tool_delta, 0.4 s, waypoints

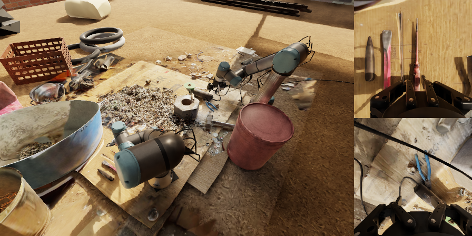R 318 928 1336, -5 93 36, -99 1 -16, 88. L -300 1022 694, 3 100 -2, 56 0 83, 30. Camera 1042, 0 68 73, 100 0 0

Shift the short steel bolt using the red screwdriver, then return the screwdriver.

R500500500 L500500501500500500497
